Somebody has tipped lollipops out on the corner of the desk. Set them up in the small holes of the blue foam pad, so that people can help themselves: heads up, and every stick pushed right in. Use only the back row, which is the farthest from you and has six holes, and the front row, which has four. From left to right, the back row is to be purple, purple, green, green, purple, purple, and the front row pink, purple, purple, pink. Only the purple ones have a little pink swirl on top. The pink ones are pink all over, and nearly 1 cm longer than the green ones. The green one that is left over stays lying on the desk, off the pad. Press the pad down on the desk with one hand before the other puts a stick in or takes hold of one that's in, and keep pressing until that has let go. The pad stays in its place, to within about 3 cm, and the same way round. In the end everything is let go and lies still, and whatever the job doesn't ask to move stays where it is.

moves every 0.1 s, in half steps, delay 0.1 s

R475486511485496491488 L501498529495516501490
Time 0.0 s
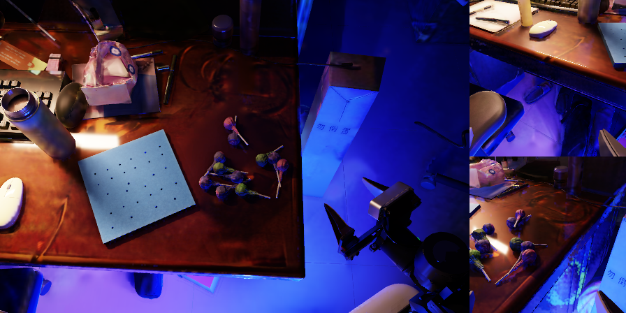C566 R553663307445522581583505555088 L429669233454529584588505547090

R453470521470492484488 L502496555490530501490
R425436536461490476475 L506478595491550504478
R411426544453492469481 L507462621493562508482
R404434543445494460471 L506462634494568510473
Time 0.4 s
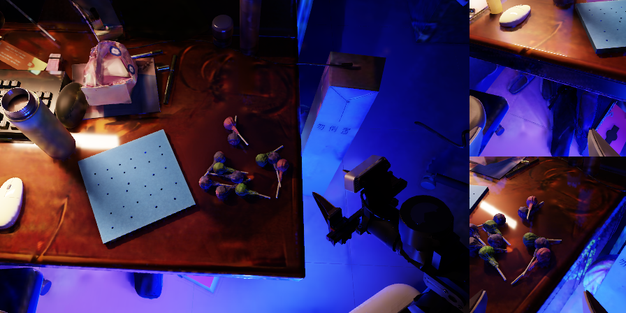C566 R542656312445546569580507559065 L430672244473541587596506527071

R411446540442496453480 L507470632492568509481
R416450536442500449471 L509478629492564505473
R419450531444500445481 L512484624492562502482
R438460521453502451478 L514496620491562499475
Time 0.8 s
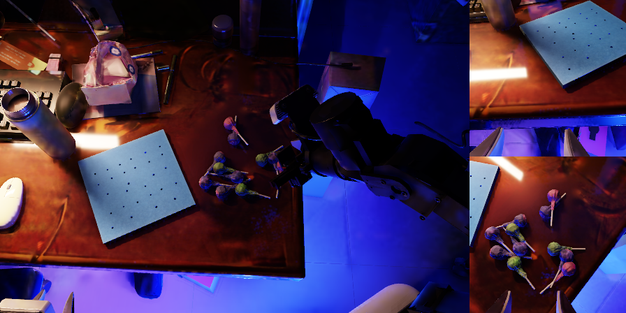C566 R521642322460580545580506560029 L429667269507546589599509488040

R458470512461502456488 L518504618490562497483
R488486500477502472493 L519524612492562493480
R508500491489502487500 L524536608493562491487
R512500491497502493500 L524556592496558488491
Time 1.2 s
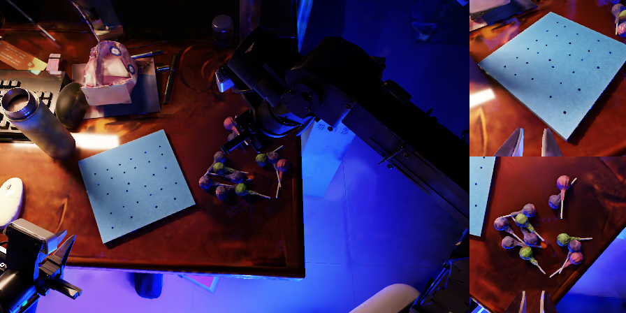C566 R512638325479594527580501560012 L430670293539550577588506452013

R505496499 L527566579498554487500
R505496499 L523558556498542487493
R507498500 L521540538500530488495
R504498500 L516510516502518492500
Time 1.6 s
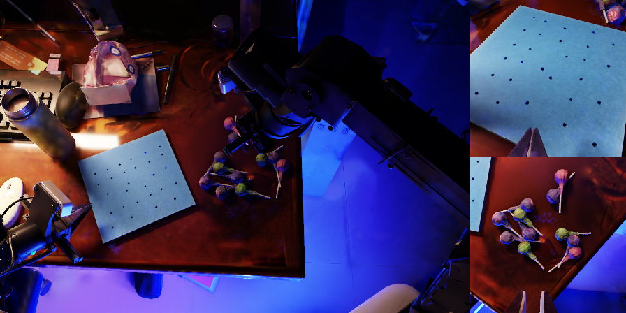C566 R513638325480594526581500559012 L432683308562549562571499430000

L512496503503510495500
L508490498503504495500
L507490500503504495500
L507490500501502494500
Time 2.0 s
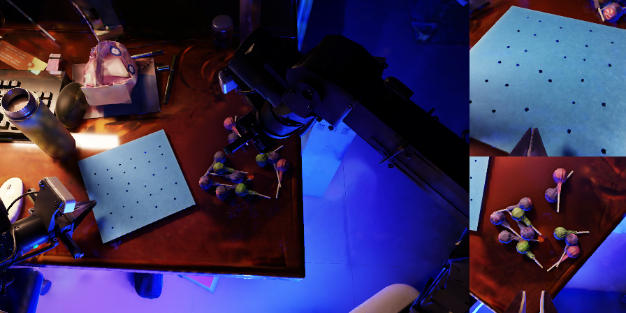C566 R513637325481594527581500559012 L433684310565548559568499426000

L507492497
L505494499
L504496498
hold
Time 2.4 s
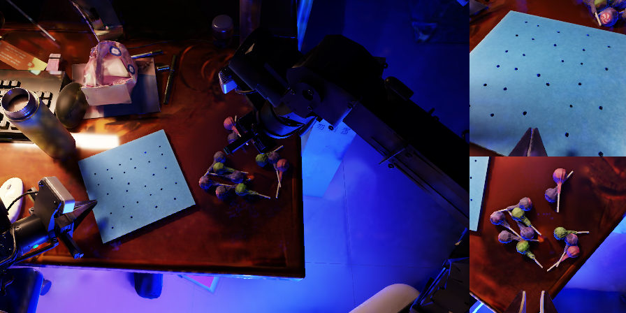C566 R513637325481594527581500559012 L434683310566546559567498426000

hold
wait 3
R496528502493480491500 L499512502505500496500
R491556507487462483500 L499526502510500492500
R485596510475434476500 L498532503510500492500
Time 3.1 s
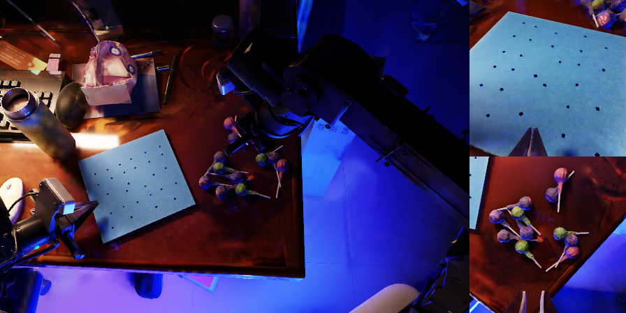C566 R513640326482595524577498563012 L435684309568544559567497426000

R480616509467418473500 L498534503506500494500
R480624509462408477500 L496524502
R481622505459408483500 L496520502
R485598502463422492500 L496516502
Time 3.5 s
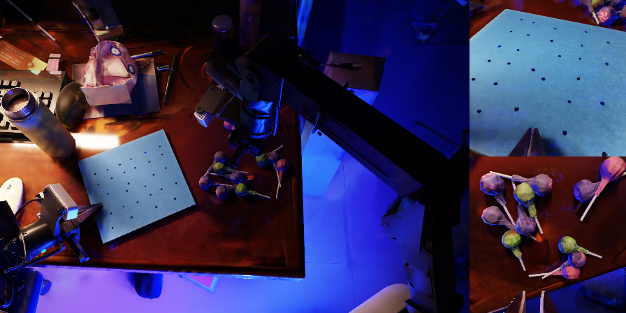C566 R509662329494600498540504591012 L435688310569540560566498425000

R489576498467436497500 L497512501
R495536492480464502500 L496508500
R501510491489484503500 L496508500
R499494490495494504500 L496508500
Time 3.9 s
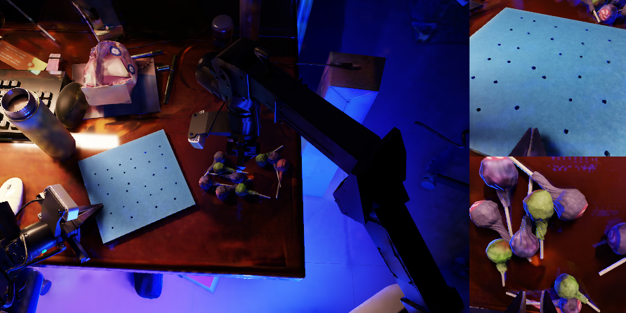C566 R507676331500598482510518598012 L435689310569539560566498425000

R500494493 L497508501
R500496493 L497508501
R500494493 L497506501
R499494495 L497506501
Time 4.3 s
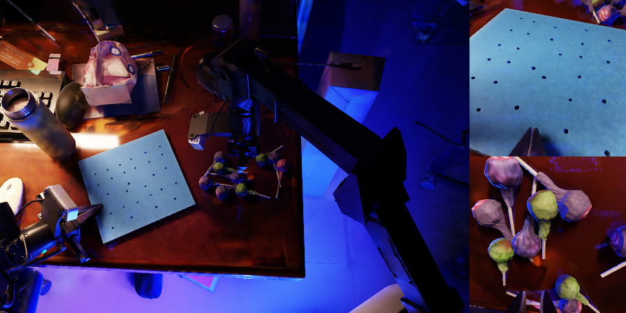C566 R507676330500598481508519598012 L435689310570538560566498425000

R500494496 L497506501
R501496498 L497506501
L497506501
L497506501
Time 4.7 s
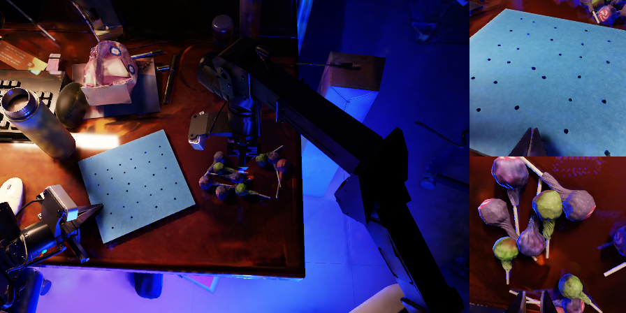C566 R507675330499598480507520598012 L435689310570538560566498425000

L497506501
L497506501
L497504501
L497504501
L497504501
L498504499
L498504499
L498504499
L498504499
L498504499
R500506500499500497500
R501512498
R501518498498500496500
R501522498496500495500
R501520498496500495500
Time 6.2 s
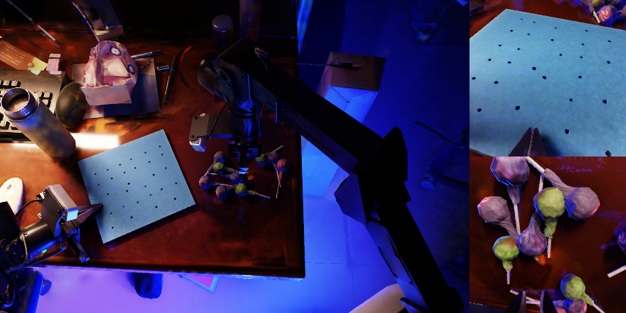C566 R507676329500598479508521597012 L435689310570538560566498425000

R501522498 L498504499
R501520498498500496500
R501522498 L498504499
R501522498
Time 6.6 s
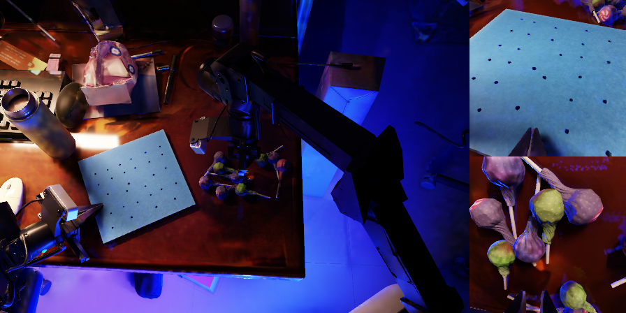C566 R507679329502597477508522597012 L435689310570538560566498425000

R500524500
R499520502499500497500
R499520502
R500522500
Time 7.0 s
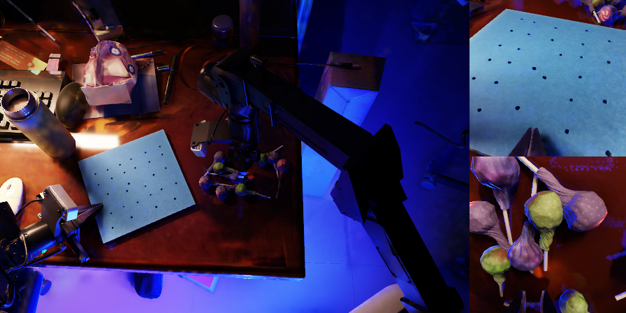C566 R507682329502597477508523597012 L435689310570538560566498425000

R501524498
R500522500498500496500
R500520500 L498504499
R501520498
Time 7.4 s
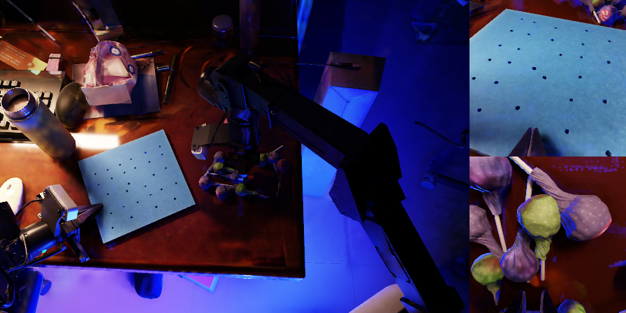C566 R508685329503597476508524597012 L435689310570538560566498425000

R501522498 L498504499
R500522500
R500520500
R500520500
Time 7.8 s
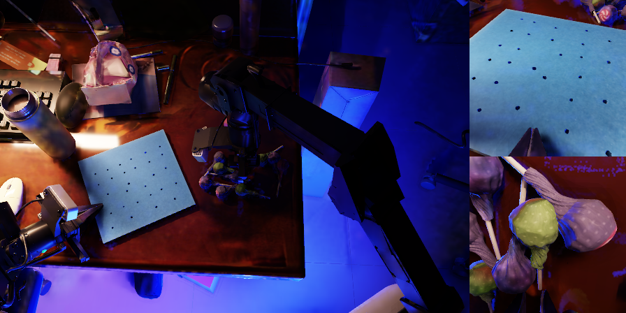C566 R508688329503597475508524597012 L435689310570538560566498425000

R500520500
R500522500
R500522500
R500522500
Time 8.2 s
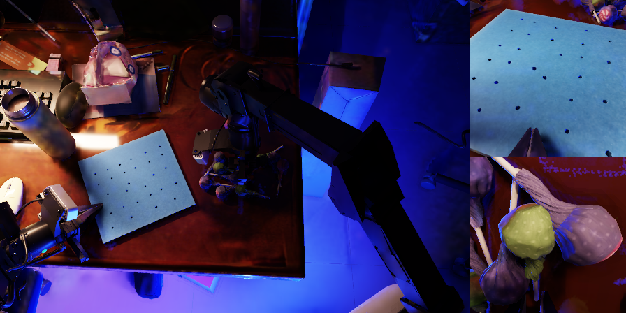C566 R508690329503597476508524597012 L435689310570538560566498425000

R500500500500500500500
R500500500
hold
hold
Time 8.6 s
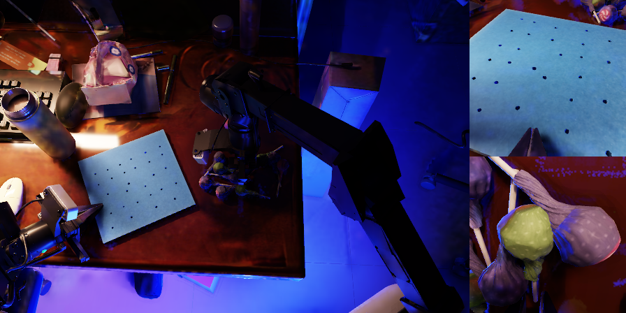C566 R508690329503597476508524597012 L435689310570538560566498425000

R500504500
R500506500
R501504498
hold
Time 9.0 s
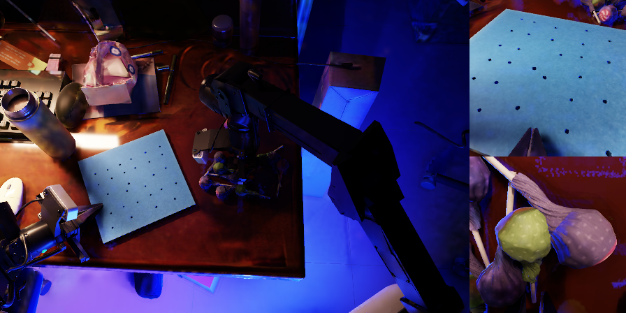C566 R507690329503597476508524597012 L435689310570538560566498425000

hold
R500502500499500497488 L498506499
R501502498498500496488 L500508500
R503488499 L500510500
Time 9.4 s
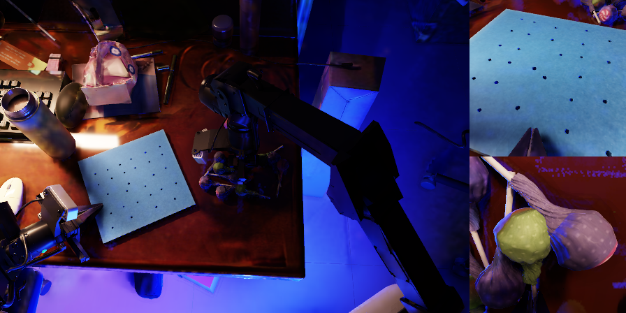C566 R507691329503597475508524597003 L435689310570538560566498425000

R502474501 L498510499
R501462498501498498500 L498510499
R501458494 L498510499
R506458466511488493498 L499510497
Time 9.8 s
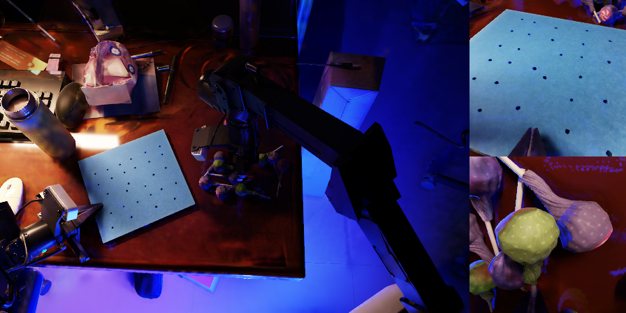C566 R508687329504597475508525596003 L435689310570538561566498425000

R505454440521478489498 L499510497
R501472417532468486498 L499510497
R501500409536462487498 L499510497
R502522431532470489498 L499510497
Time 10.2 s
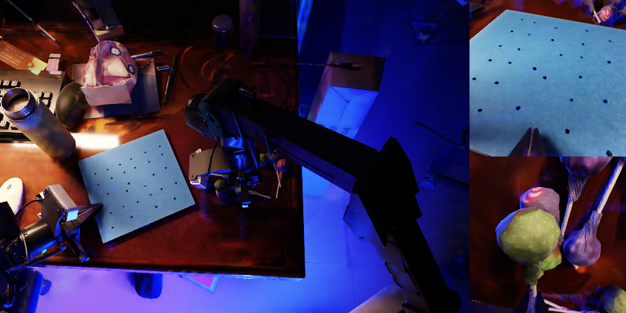C566 R509682315516598487494514599002 L435689310570538561566499425000

R499530455527478493498 L501510498
R498528487517490499498 L501510498
R496522502511498502498 L498510499
R494508510505502503514 L498510499
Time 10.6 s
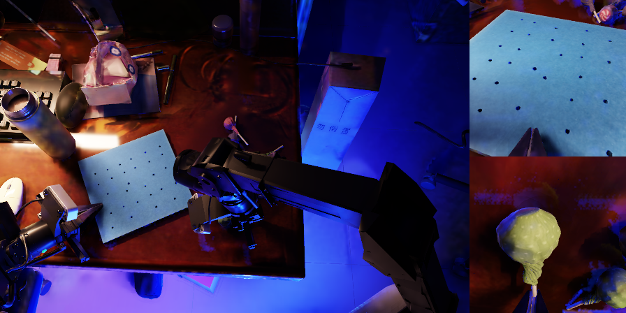C566 R510688305522597501480503598002 L435689310570538561566499425000

R495500509503502502513 L499510497
R496498507503502502510 L499510497
R497498505 L498510499
R497498505 L499510497
